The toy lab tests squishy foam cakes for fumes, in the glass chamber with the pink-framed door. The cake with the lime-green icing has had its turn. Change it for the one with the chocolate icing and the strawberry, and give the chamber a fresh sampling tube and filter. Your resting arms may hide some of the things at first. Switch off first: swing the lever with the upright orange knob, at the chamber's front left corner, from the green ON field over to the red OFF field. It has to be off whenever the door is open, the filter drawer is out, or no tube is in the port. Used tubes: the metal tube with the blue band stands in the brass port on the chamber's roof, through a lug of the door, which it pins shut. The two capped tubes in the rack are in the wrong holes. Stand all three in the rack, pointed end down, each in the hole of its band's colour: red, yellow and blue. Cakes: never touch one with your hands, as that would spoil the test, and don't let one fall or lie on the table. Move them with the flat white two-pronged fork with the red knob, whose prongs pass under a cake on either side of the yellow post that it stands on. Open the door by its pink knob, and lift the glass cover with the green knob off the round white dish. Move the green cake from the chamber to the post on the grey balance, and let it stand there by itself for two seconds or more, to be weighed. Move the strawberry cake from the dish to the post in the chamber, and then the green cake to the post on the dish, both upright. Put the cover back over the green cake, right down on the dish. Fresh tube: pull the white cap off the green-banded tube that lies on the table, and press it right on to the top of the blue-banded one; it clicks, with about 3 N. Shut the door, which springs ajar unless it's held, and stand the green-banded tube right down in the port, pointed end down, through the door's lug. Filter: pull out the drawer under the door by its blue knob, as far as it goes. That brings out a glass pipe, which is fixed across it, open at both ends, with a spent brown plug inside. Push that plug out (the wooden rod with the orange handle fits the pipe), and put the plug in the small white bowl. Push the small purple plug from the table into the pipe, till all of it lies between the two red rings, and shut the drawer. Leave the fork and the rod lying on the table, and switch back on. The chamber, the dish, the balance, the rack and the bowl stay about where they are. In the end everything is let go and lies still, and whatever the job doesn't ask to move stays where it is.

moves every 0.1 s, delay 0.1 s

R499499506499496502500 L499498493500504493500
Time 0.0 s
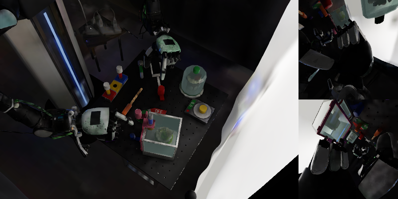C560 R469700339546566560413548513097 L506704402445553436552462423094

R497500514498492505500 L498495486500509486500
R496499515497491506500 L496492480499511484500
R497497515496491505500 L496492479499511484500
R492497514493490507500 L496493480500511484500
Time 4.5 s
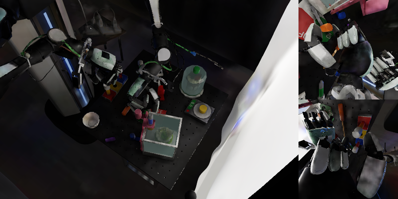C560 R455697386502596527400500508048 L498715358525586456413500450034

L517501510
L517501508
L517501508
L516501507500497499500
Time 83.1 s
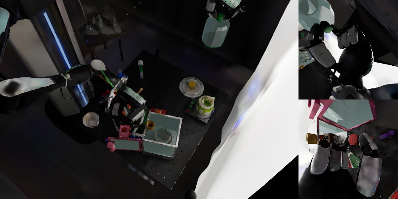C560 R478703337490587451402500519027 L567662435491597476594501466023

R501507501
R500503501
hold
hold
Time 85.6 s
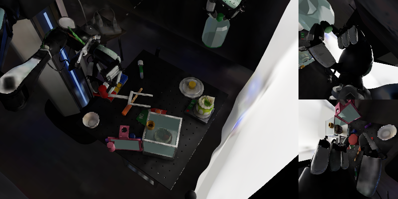C560 R460677363495587451401503514027 L567662435491597476594501466023

R525504517
R524511514501500501490
R527518511500502502490
R531522511500503503490
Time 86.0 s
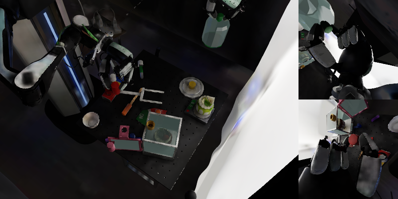C560 R470679368495587451401503515027 L567662435491597476594501466023

R522517510
R521519510
R524522509
R528526509500501501490
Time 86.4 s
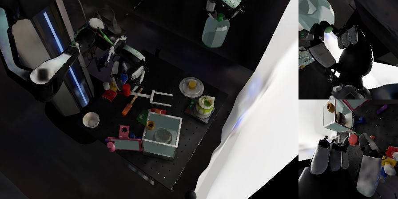C560 R479686370492587451402501517027 L567662435491597476594501466023

R519520508
R520520509
R524523509
R526526508
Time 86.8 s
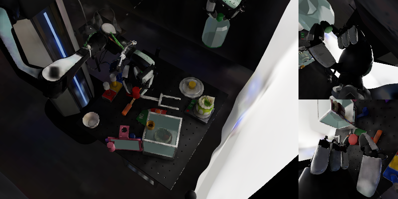C560 R488694372491587451402500519027 L567662435491597476594501466023

R519520508
R515517507
R515515506
R514514505
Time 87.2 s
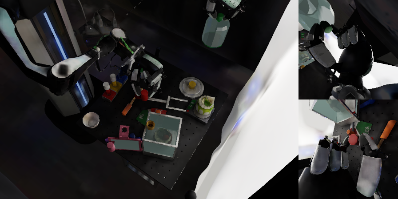C560 R495702374491587451402500518027 L567662435491597476594501466023

R511512505
R509510505
R508508504
R507507503
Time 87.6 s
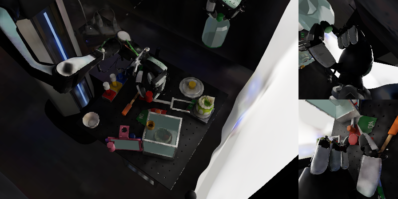C560 R499706375491587451402500518027 L567662435491597476594501466023

R506506503
R505506503
R506506503
R504504503
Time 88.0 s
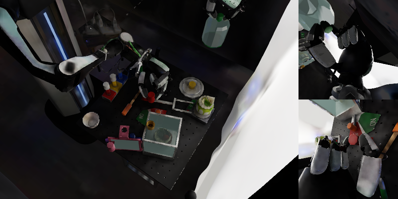C560 R501708375491587451402500518027 L567662435491597476594501466023

R502502502
R501501502
hold
hold
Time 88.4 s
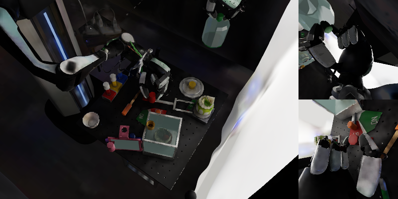C560 R502709376491587451402499518026 L567662435491597476594501466023

R511499498
R522498495
R530497493
R532497494
R521499497
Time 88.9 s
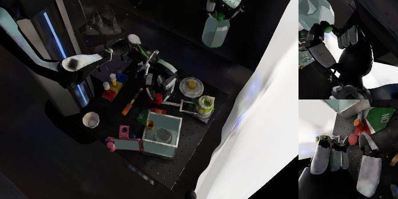C560 R510709373491587451402499517026 L567662435491597476594501466023

R518500498
R518500497
R519499497
R514498498
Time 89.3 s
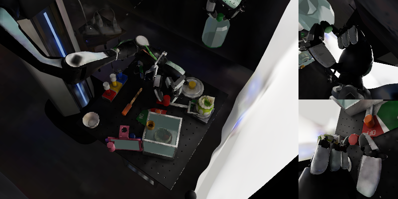C560 R517709372491587451402499518026 L567662435491597476594501466023

R508494500
R504490502
R503486501
R502484501
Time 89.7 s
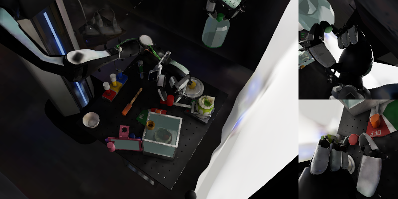C560 R520707371490587451402499518026 L567662435491597476594501466023

R501490501
R500495499
R499498498
R499499498
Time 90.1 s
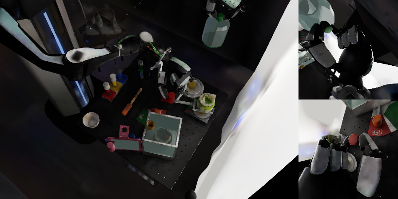C560 R521704372491587451402500517026 L567662435491597476594501466023

hold
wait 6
R499489501
R498479502
R495485516499498499490
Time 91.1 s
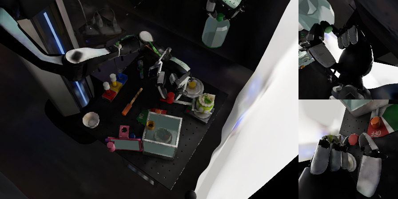C560 R520702372490587451402499518026 L567662435491597476594501466023

R492497528499496499490
R490506530500496500490
R489511536501494501490
R489510536501494501490
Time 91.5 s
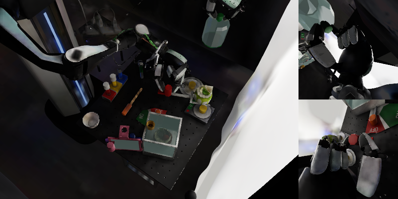C560 R517700379492586450401500515026 L567662435491597476594501466023

R491508533500495500490
R495505522500497500490
R495505518500497500490
R495505517
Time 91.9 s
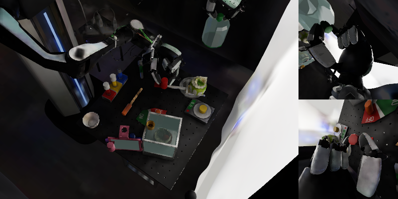C560 R514702389495586450400500510026 L567662435491597476594501466023

R494505516
R495505515500498500490
R497504514
R497503512
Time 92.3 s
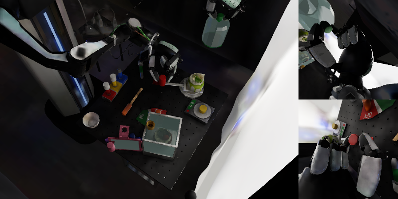C560 R513704393495586450400500509026 L567662435491597476594501466023

R497503511500498500490
R497503510
R497503510
R498502508
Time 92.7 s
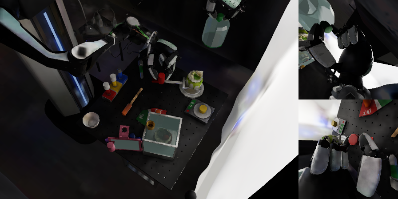C560 R512704396496586449400500507026 L567662435491597476594501466023

R499502505
R500501503
R500501502
R500501502
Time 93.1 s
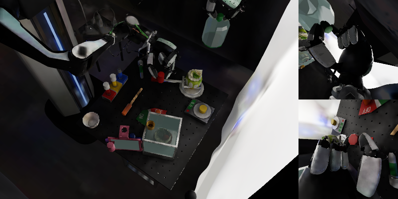C560 R511705397496586450400500507026 L567662435491597476594501466023

R500501502
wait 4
R500504501501499500490
R500508501
R500511501
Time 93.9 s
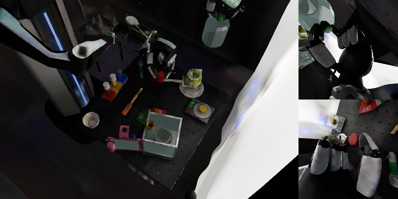C560 R511705398497587450400500506026 L567662435491597476594501466023

R500511500500499501490
R500507500
R500506500
R501506500
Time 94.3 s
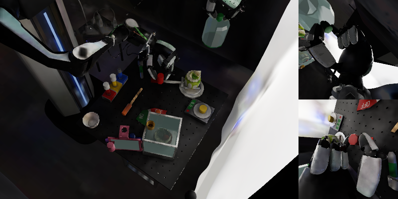C560 R511709399497587450400499504026 L567662435491597476594501466023

R500506500
R500506500
R500507500
R500507500
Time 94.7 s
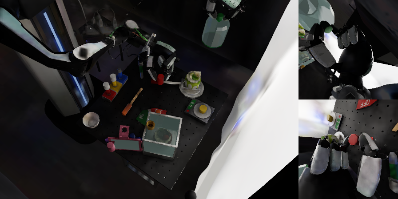C560 R511711399497587450400500504026 L567662435491597476594501466023

R500505500
R500502500
hold
hold
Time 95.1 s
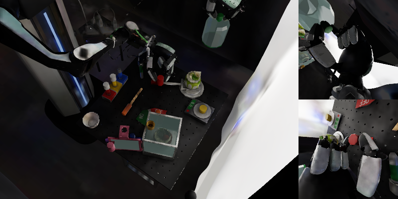C560 R511712399497587450400499504026 L567662435491597476594501466023

R491500500
R482500501
R470501502
R463501502
R472501500
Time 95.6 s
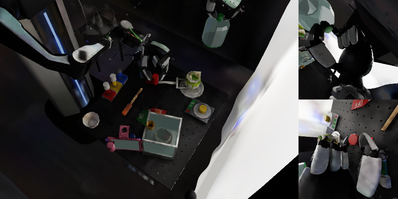C560 R504712400498587450400500504026 L567662435491597476594501466023

R472500500
R468498501
R473499499
R487480498500493501490
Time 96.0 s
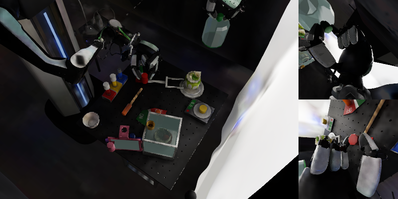C560 R493712401498587450400500504026 L567662435491597476594501466023

R498458495500486500490
R506453491500482498490
R509462488501481498490
R507481485501482500490
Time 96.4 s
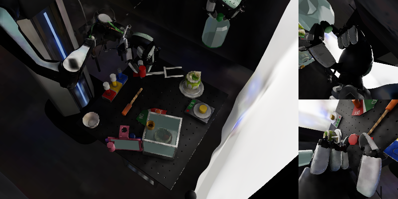C560 R493698402508586450401500484026 L567662435491597476594501466023

R507492483500482502490
R508497482499481502490
R509497482500481501490
R509497481500482501490
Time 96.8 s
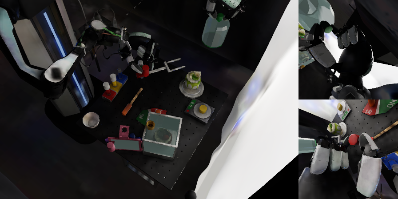C560 R496695399520587455410498457026 L567662435491597476594501466023

R510497480499482502490
R510498480500482502490
R510499481501483502490
R510503480500483502490
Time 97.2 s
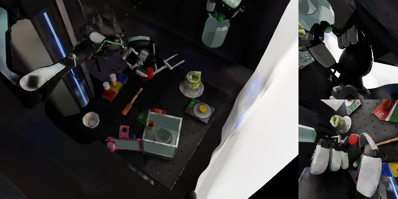C560 R500694396530588462425497434026 L567662435491597476594501466023

R510507482500482501490
R509513480501483500490
R507518482501483500490
R506522482500482500490
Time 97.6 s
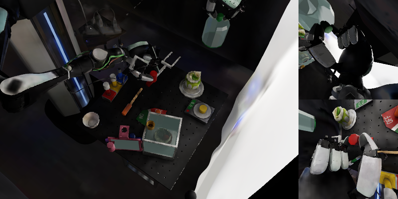C560 R504697392539588472446497416026 L567662435491597476594501466023

R505525484500482500490
R503527485502483500490
R501526487502485499490
R500522490503489500490
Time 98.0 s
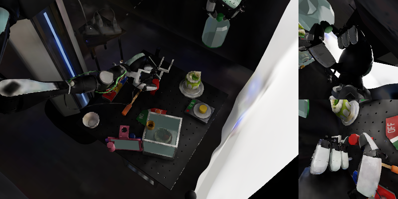C560 R505705388547586482469498405026 L567662435491597476594501466023

R500518494502495501490
R501515499
R500513502
R499510504
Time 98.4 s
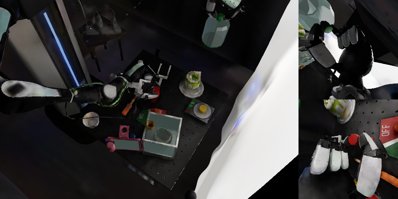C560 R506712384549586486475498403026 L567662435491597476594501466023

R499507504
R500507501
R500508500
R500509501
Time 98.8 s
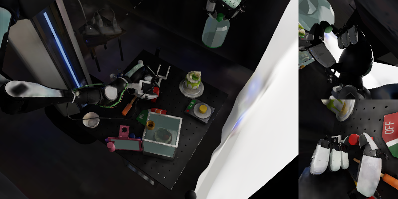C560 R506715385549586487476498403026 L567662435491597476594501466023

R499506501
R499503501
hold
hold
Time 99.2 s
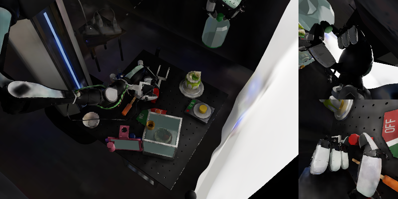C560 R506717385548587487476498403026 L567662435491597476594501466023

hold
R500500501501500500528 L493502486
R500500500501500500528 L486503473
R500500500501500500518 L484503469
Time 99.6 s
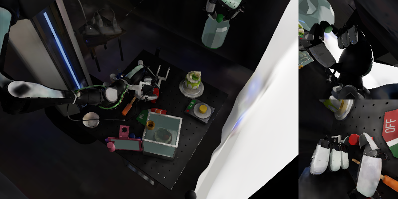C560 R506717385549587487476499403031 L566662433491596475595501468023

R500500500500500500513 L483502466502502498490
R500501500500500500508 L483503466502501498490
R500501500500500501506 L484504469502502499490
R500500500500500500505 L483503467502502499490
